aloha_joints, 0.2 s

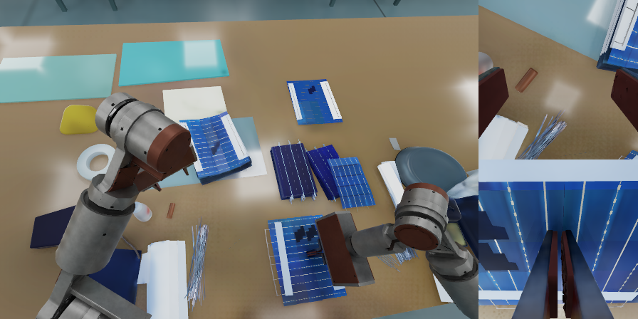R joints 130 -80 -129 -91 46 106 132, 347 -115 16, -3 25 -97, -100 -10 1, 2. L joints -121 -98 120 -96 -8 121 -66, 532 262 124, 9 -1 -100, 51 -86 5, 72. Camera 311 125 676, 44 -6 -89, -4 -100 5
[-2.104, -1.708, 2.101, -1.680, -0.138, 2.119, -1.149, 0.85, 2.265, -1.400, -2.247, -1.586, 0.806, 1.847, 2.308, 0.02]

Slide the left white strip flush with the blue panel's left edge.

[-2.054, -1.723, 2.190, -1.693, -0.154, 2.052, -0.931, 0.83, 2.265, -1.400, -2.247, -1.586, 0.806, 1.847, 2.308, 0.02]
